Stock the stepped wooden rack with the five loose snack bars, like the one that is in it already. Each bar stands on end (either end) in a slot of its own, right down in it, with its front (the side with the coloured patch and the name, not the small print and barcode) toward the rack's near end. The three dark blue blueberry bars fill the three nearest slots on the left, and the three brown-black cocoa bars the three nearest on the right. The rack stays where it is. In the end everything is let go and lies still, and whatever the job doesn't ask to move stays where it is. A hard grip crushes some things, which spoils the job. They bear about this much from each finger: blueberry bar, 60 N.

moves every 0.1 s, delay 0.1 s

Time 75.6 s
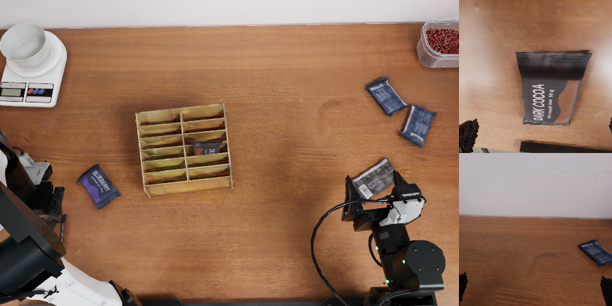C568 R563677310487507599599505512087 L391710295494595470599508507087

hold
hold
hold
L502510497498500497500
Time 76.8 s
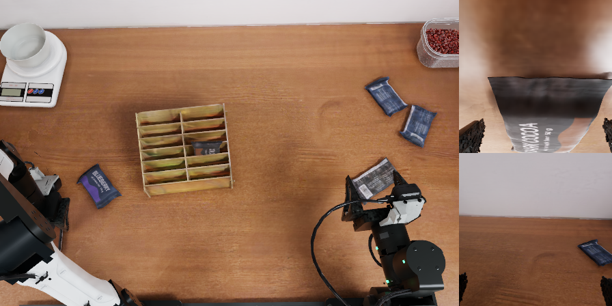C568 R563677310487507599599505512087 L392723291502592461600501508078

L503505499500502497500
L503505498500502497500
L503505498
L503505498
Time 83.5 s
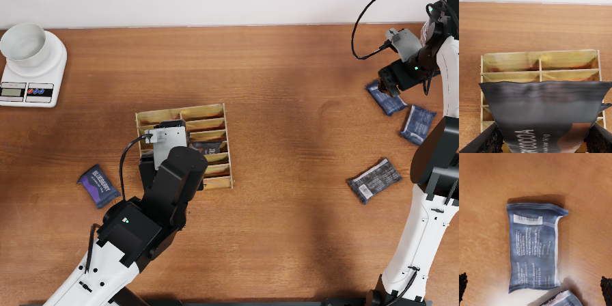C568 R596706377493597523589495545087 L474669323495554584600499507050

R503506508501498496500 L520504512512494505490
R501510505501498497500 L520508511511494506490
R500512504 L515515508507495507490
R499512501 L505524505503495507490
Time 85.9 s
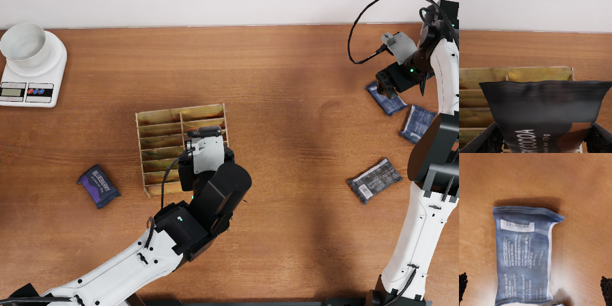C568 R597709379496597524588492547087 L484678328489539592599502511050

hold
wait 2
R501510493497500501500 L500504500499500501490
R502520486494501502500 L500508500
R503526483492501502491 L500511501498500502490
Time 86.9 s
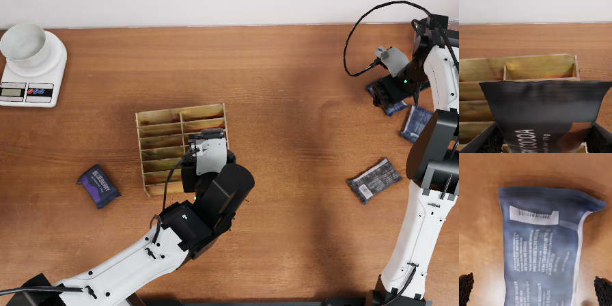C568 R595721374494599513588499548078 L484683329487542590599506511050

R503515500497501501500 L501513501497500503490
R504506502 L501514502497500503490
R504505501 L501514502498500502490
R504505500 L500516500500500500490
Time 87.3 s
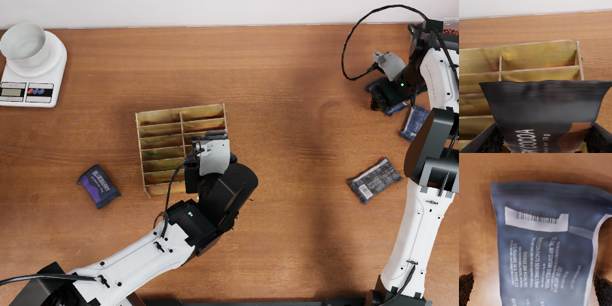C568 R596723374494599512588500548078 L484688329486544589599510511050

R504505500 L498519499501500498490
R504505500 L497522497502500497490
R504506500 L496523497503500497490
R503506499498501500465 L496523496503500497490
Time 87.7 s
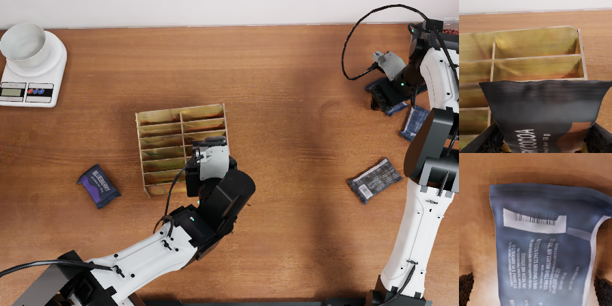C568 R596723374494599512588500548078 L484694329488540591599504511050

R503505499498501501465 L496524496502500497490
R502505497498500501484 L496516497
R502505497499500500493 L498509498
R502505497499500500493 L499504499
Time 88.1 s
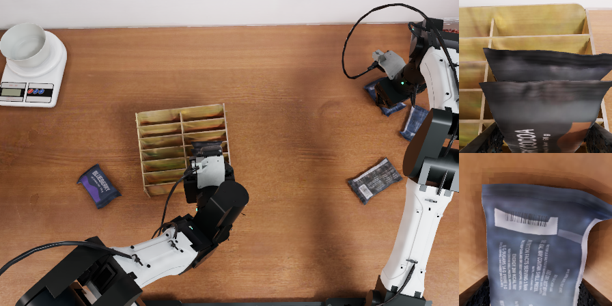C568 R596723375494599512588500548050 L483699328489538592599501511050

R502505496498501500493 L499504499
R502505496 L499504499
R502505497 L499504499
R502498497499500500490 L499503500
R502491497 L499503499
R503483497503500499504 L499503499
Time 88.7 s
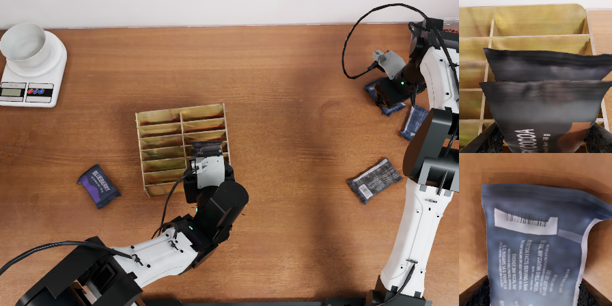C568 R596723375494599512588500548050 L483699328489538592599501511050

R503476498506501499500 L499503500
R503472496507501499490 L499503500
R502468497507501498490 L499503499
R501465500508500498504 L500503500
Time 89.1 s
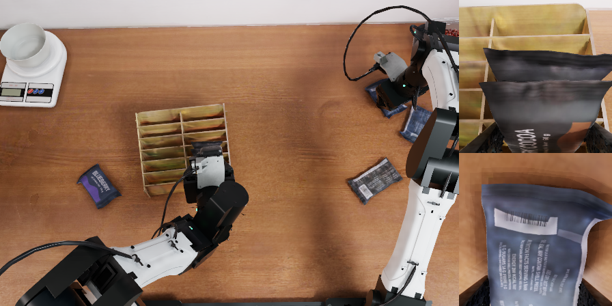C568 R597723373493599513588500547050 L483699328489538592599501511050

R500462503508500498500 L500503500
R500459505509500497490 L500503500
R500456507511500497490 L500502499
R501453507512500497504 L500502500
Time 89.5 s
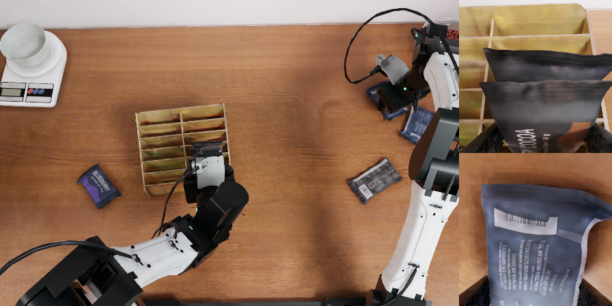C568 R596723371493599514588500547050 L483699328489538592599501511050

R501452508512500497500 L500502500
R501453510511499497490 L500502499
R500454511511499497490 L500502500
R500456511510499497504
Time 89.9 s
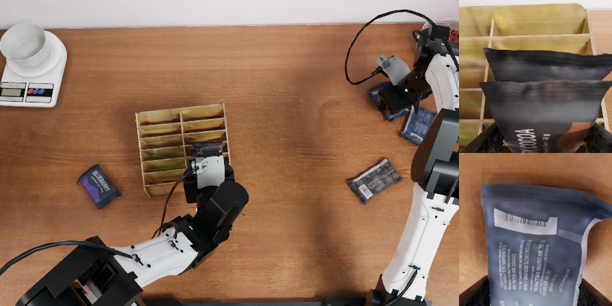C568 R597722371494599515589499546050 L483699328489538592599501511050

R500456511510499497500
R500456511510499497500
R500458510510499497490
R500465509508499497504
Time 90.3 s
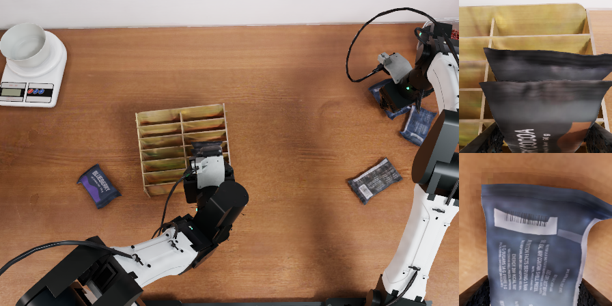C568 R597717372495598519589496546050 L483699328489538592599501511050

R499477506505499498500
R499491503502500499490
R499498502
R500499502501500500504
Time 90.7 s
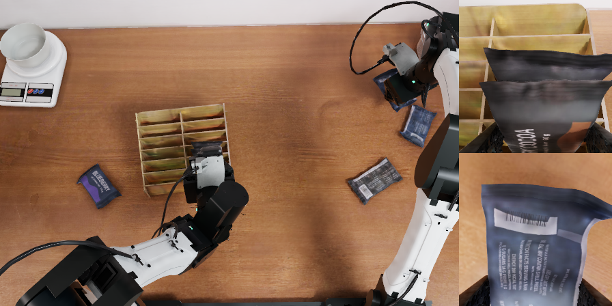C568 R597712373496597523588493546050 L483699328489538592599501511050

R500499502
R500499502
R500499502501500500490
hold
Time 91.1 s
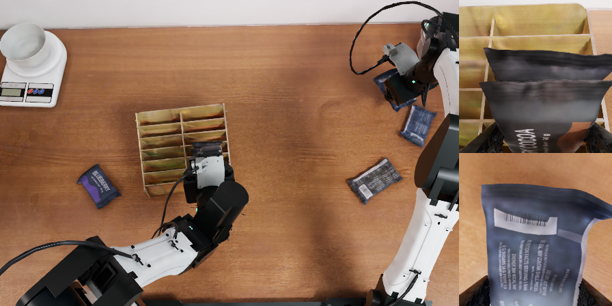C568 R597712373496597523588493546050 L483699328489538592599501511050

R500499501500500500504
hold
hold
hold
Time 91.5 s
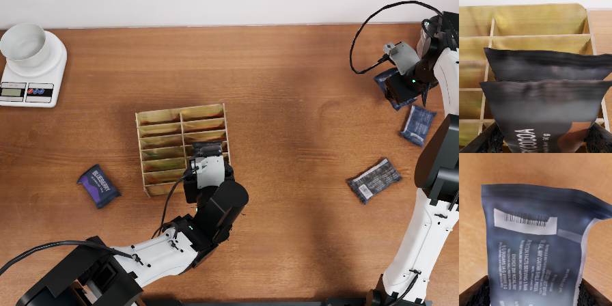C568 R598711374496597524588492546050 L483699328489538592599501511050

R500501499500500500490
hold
R499501499499500500504 L499501500500500501520
L499501500500499501520
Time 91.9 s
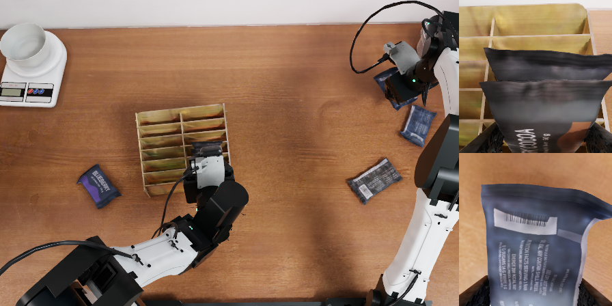C568 R598711374496597524588492546050 L483700328489539592599501511056

L500499500500500500512
L503488503503499498500
L503488503503500498500
R499501500500500500490 L503488503503500498500
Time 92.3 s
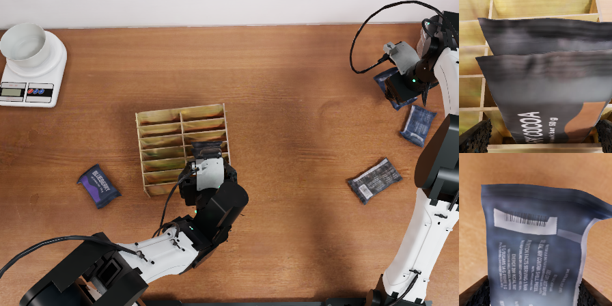C568 R598711374496597524588492546050 L482703327488541590599504511069

R488496491501496504490 L504485491503500498500
R476492483503491507504 L505482480503500498500
R468488477504488509500 L506480474504499497500
R461484476505485512500 L504481471504500497518
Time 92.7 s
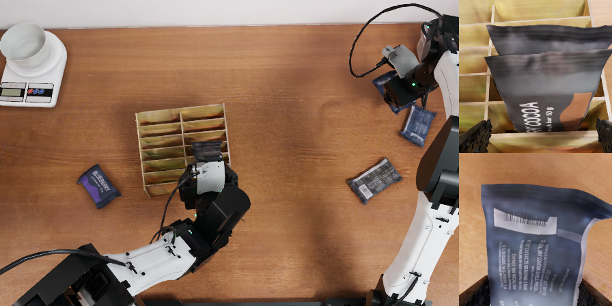C568 R594709369493597524586494550050 L484699322490541591600504509069

R458485475505483514490 L500482469505501497518
R459489475504484514490 L499482471505502497509
R458490474505483514504 L498484479505506497500
R456490474505483515500 L498486486505509497500
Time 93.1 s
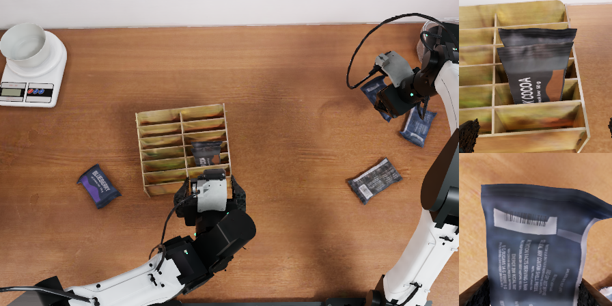C568 R584704362479594527579500561050 L485693313496538592600500504086

R457489474505483514500 L499489490505512499500
R456488474505483515490 L503491490504516502500
R456488473505483515490 L505494491503519503500
R458489473505484515504 L506495491502519503500
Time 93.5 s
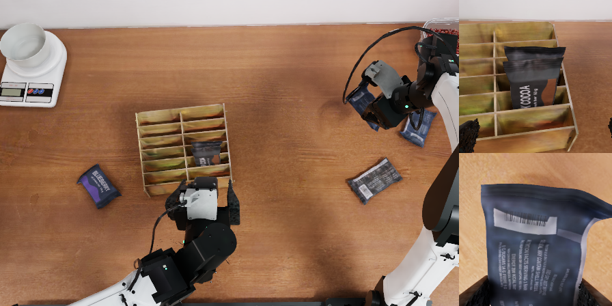C568 R573699354465590526569506573050 L485687310510532594600495491086

R457489472505483515500 L506495492502520503500
R457489471505483516500 L507494491503521503500
R458489472504484515500 L508496491503521503500
R457489470504484516500 L509497490503521504500
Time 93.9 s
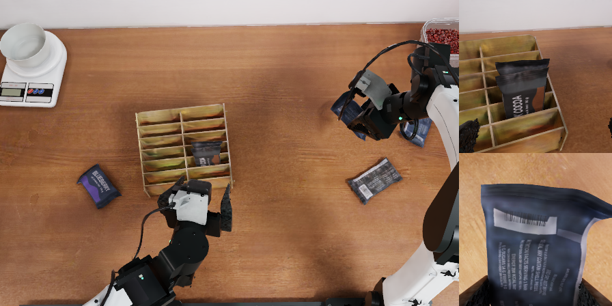C568 R562695347451584525556508582050 L484683309525527593597493475086

R457489468504483516500 L510498489502522504500
R458489468503484516500 L510497489503522503500
R458488468503484516490 L512495488503523502500
R457488467503484516504 L513495487503524501500
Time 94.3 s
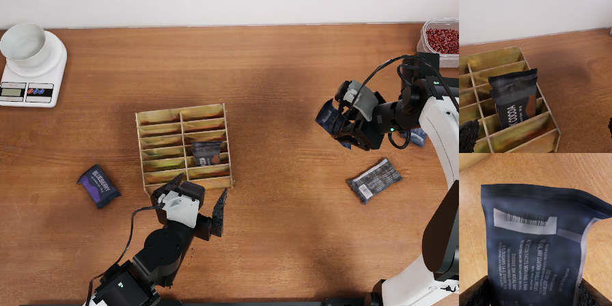C568 R553691340441578521544509589050 L484679308538523590593495463086

R459489467502484516500 L514496486503523501500
R459488466502484516500 L514495485504524501500
R460488466502484516490 L514495485504525501500
R461488466502485516490 L513495485504524501500
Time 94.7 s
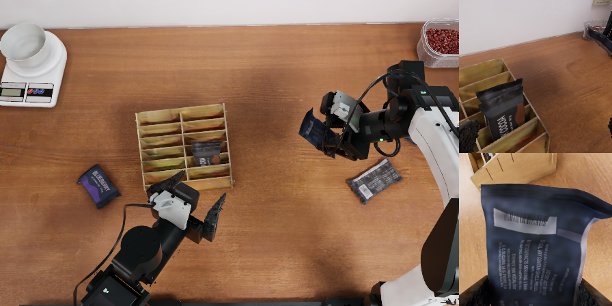C568 R540686331429569514526508596050 L484675306554519582584496446086

R461488466502485516504 L515493483504525500500
R461487465501484517500 L515490482504526499500
R463488466500485516500 L514488482505525499500
R463487466501485516500 L514485482505526499500
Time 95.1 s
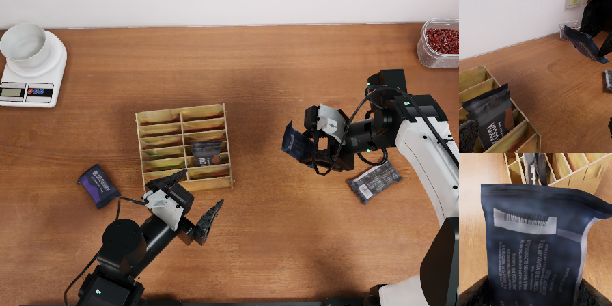C568 R529682323420560505510506599050 L484674304567517572573496432086

R463487465501485516500 L514482482506526498500
R464487466500485516500 L513478484507525498500
R465487467501485516500 L512476483508525498500
R465487467501485517500 L511477483508525498500
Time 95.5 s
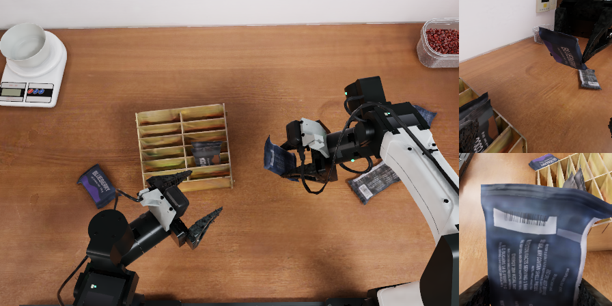C568 R518677314414551493494503600050 L486672301580514558559497420086

R466487467500486516500 L510478483508524498500
R467486466499486516500 L512479484508524498496
R468487466498486515500 L513479486508522498500
R471489468496487513500 L512481488507520498500
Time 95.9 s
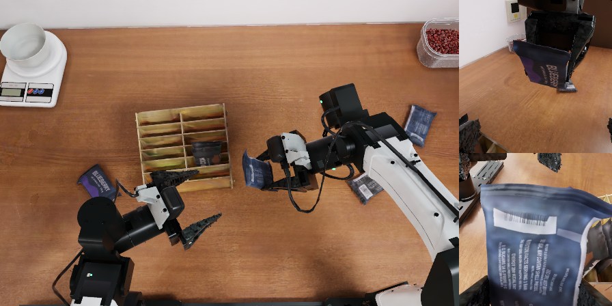C568 R506673306410541483478493597050 L488667298590509542542500409083

R480493474494491510500 L509485490506515498500
R491497482493495507500 L512488495505510499500
R498500488492498505500 L516491498504507499500
R499502490493498504500 L518492502503505500500
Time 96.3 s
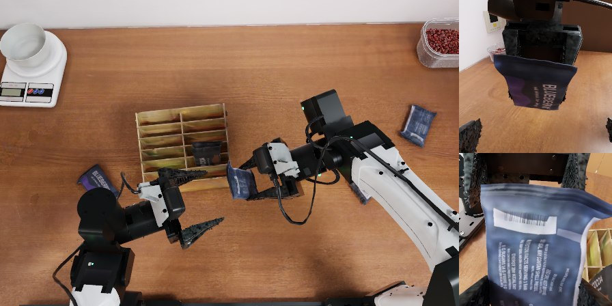C568 R501670302409536477472491596050 L492665296595506532531503405083

R500503491494498503500 L517494505
R500503491494498503490 L514494507
R500503491494498503504 L509493507
R500503493495498503500 L507493507
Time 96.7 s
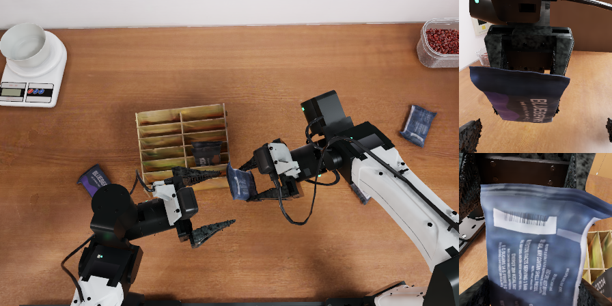C568 R501671301409534476472493596050 L496666297596507529529503404083

R499502496497499502500 L508492506
R499501498 L510492506
R500502499499500500490 L511492506
L509492506
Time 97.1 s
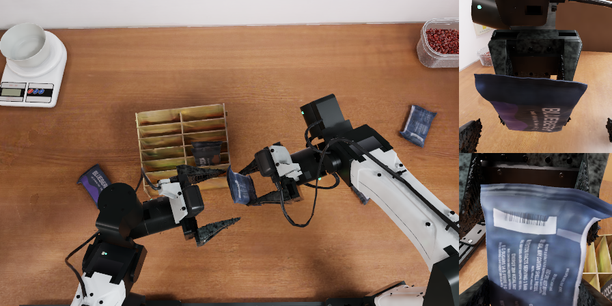C568 R501671300409531474471495596050 L498666298595507529529503404083

R500501500500500499504 L506492505
L504492504
L503491503
L503491503
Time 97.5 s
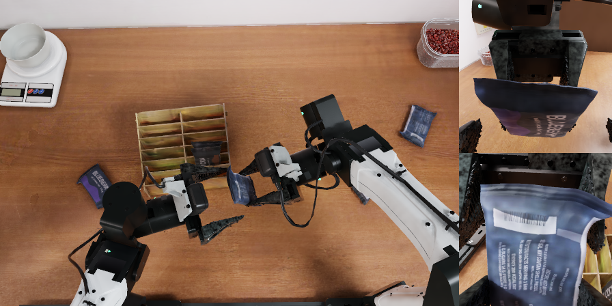C568 R501671300409531474471495596050 L499665298595507530530503405083

L502493502
L502497501
hold
hold
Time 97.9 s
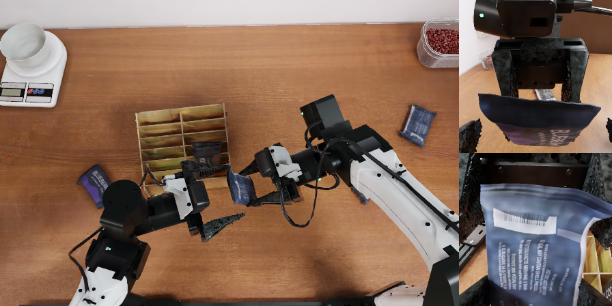C568 R501671299409531474471496596050 L500664299595506530529504405083

hold
hold
hold
hold
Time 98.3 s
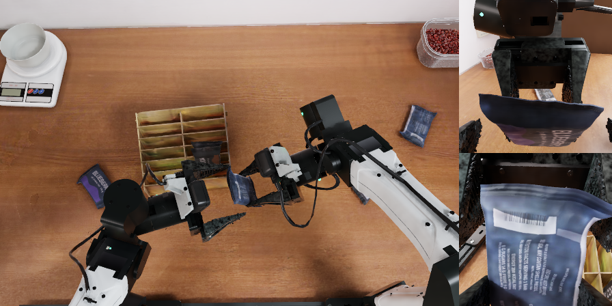C568 R501671299409532474471496596050 L500664299595507530529503405083

hold
hold
hold
L500499500500500500460
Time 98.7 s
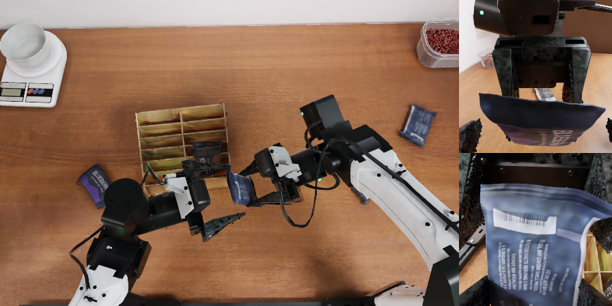C568 R501671299409532474471496596050 L500665299595507530529503404083

L500499500500500500460
L500500500500500500482
L499500499500500500495
L500500499500500500495
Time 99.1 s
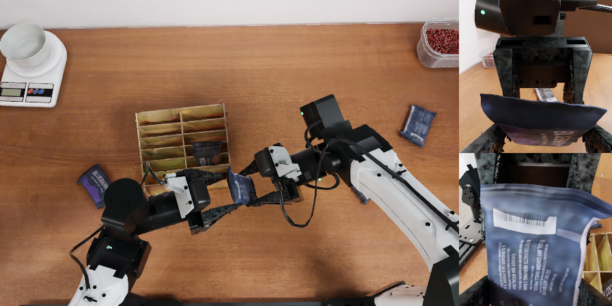C568 R501671300409532474471496596050 L500664299595507530530503405048

L500500499500500500495
R499499501500500501537 L499500499500500500505
R500499501500500501537
R500500500500500501519
hold
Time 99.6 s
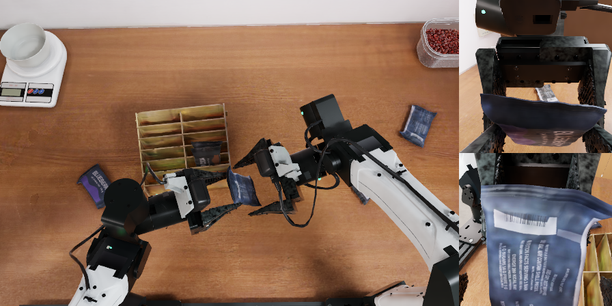C568 R501671300409532474471495596086 L500664300595507530530503405048

hold
hold
R514496504 L493494500499498500500
R528492507 L485488501498496501500
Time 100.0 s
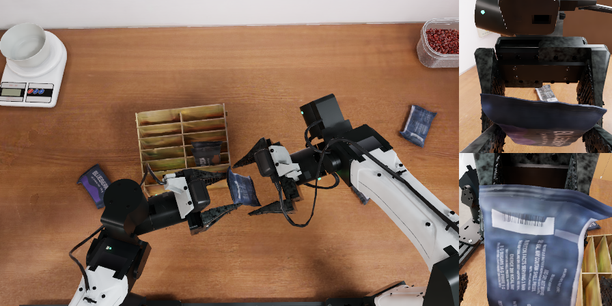C568 R502670299409532473471499596086 L499665299595508530530501405048

R526491511504500502500 L486484501501496500500
R520480509511499504500 L486485507502491500500
R518471500510498504500 L485495512498487502500
R515472499509499503500 L485498515498486502500
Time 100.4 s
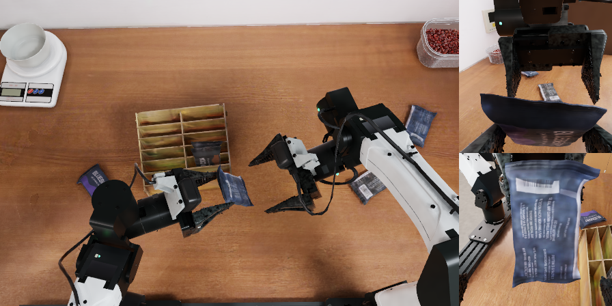C568 R510665299410532472471504596086 L495662299593510536537498407048

R509483502510499503500 L482496520498481503500
R505493501508499502500 L478498523496478504500
R504496501505500501500 L474497527496474504500
R504497501503501501500 L472497529496472504500
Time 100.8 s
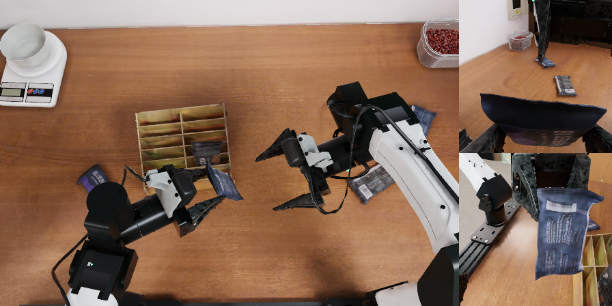C568 R511661300409531472470496595086 L490663304584517552553495416048

R504497501 L471498529495471504500
R504497500 L470498529495471505500
R503497499 L470497529495471505500
R502497499 L470497528495471505500
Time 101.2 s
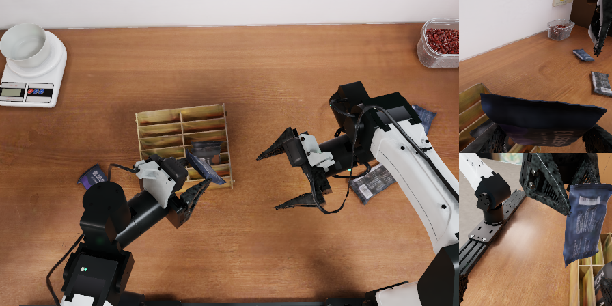C568 R512661300409531473471495595086 L482664311566526571574493433048

R501498499 L471498527495471504500
L470499527494470504500
L468501527493470505500
L467502527493469505500
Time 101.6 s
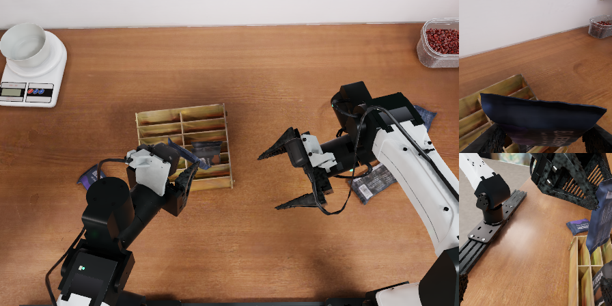C568 R512661300409531474471494595086 L475664317545534583589493454048

L467500526494469505500
L467500525494470505500
L466500524494470505500
L467499523494470505500
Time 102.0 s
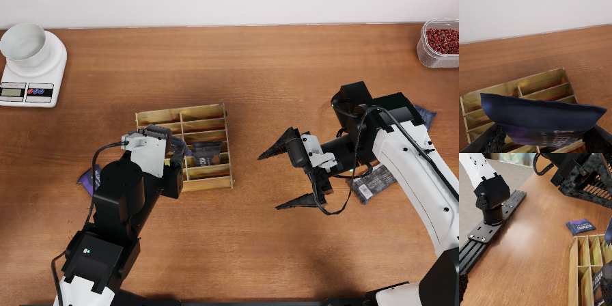C568 R512661300409531474471494595086 L467665324520544588598496480048

L469502521495471504500
L470506520495472504500
L476509514498479503500
L484512510500486502500
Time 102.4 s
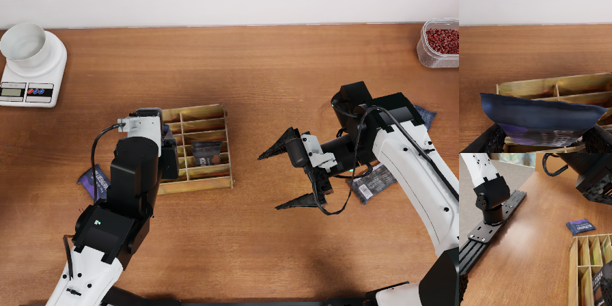C568 R512661300409531474471494595086 L460668330496552586600500505048

L490513506501492501500
L493519503499495502500
L494526500497496503500
L494523499497497503500
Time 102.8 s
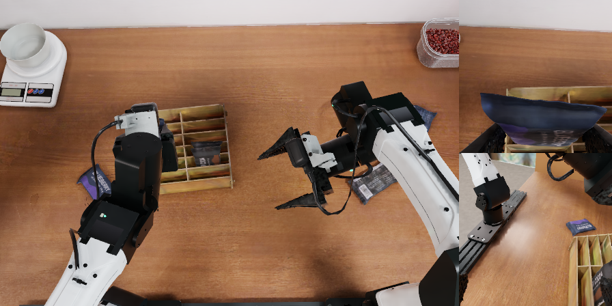C568 R512661300409531474471494595086 L459669332493549587600499509048

L495521499497497502500
L495520500498497502500
L495521500498497502500
L495523499497497502500
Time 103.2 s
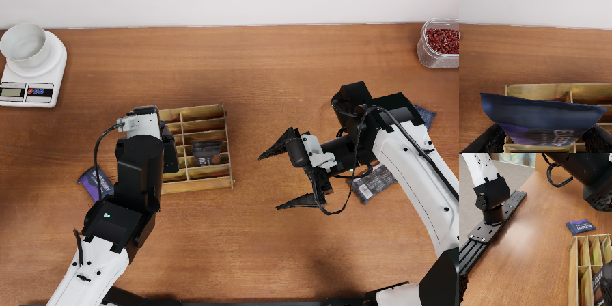C568 R512661300409531474471494595086 L459671332492548587600499509048

L495521499497497502500
L495518499497497502500
L495515499497497502500
L494514498497498502500
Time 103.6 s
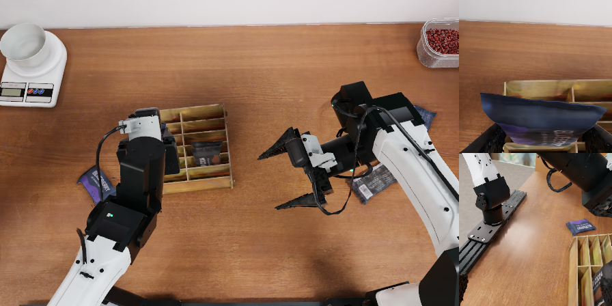C568 R512661300409531474471494595086 L459673332492549587600499510048

L494513498498498502500
L496513498497498502500
L497510499498498502500
L497506500
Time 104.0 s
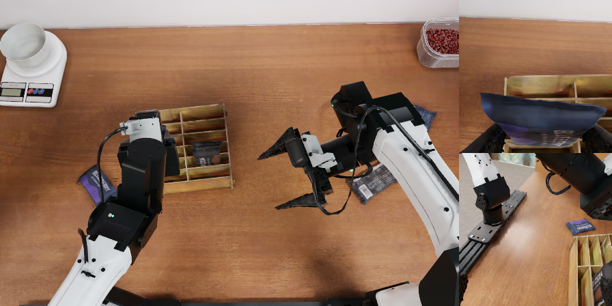C568 R512661300409531474471494595086 L458676332491550586599500510048

L497504499
hold
hold
hold
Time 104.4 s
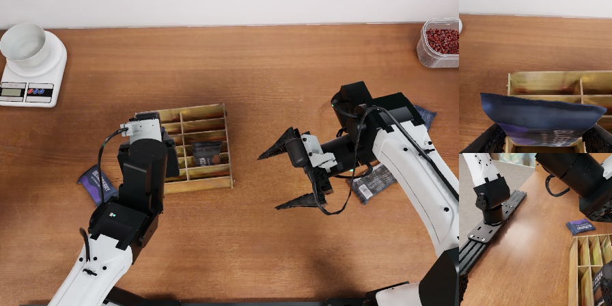C568 R512661300409531474471494595086 L457677331489551586599501512048

hold
L500504501499500501500
L501509501497500501500
L501513501496500501500
L501514501496501501500
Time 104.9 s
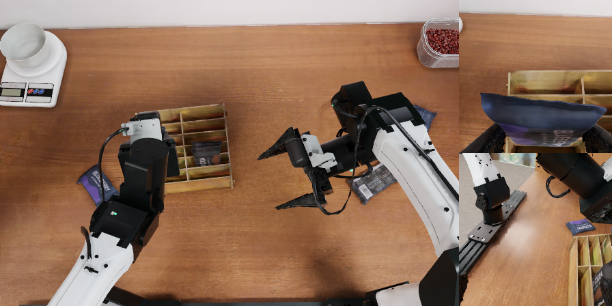C568 R512661300409531474471494595086 L457678332489552585599502512048

L501515501496501502500
L501515502495501502500
L502517502494501502500
L502521501493501503500
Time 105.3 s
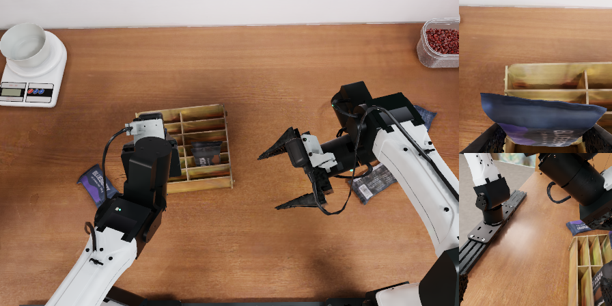C568 R512661300409531474471494595086 L457682333488554583599503512048

L502523500495501502500
L501524498498501501500
L500526495500501500500
L499527493500501500500
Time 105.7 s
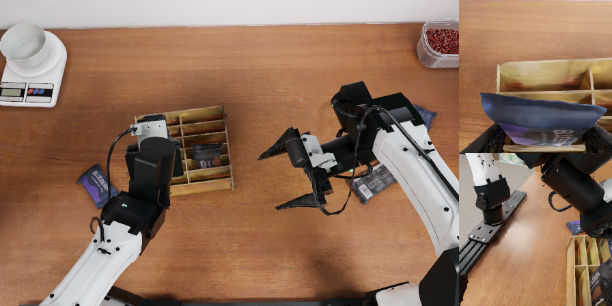C568 R512661300409531474471495595086 L458687334487554583599504513048

L499524493500501500500
L500516495
L500513496499501500500
L500511497500501500500
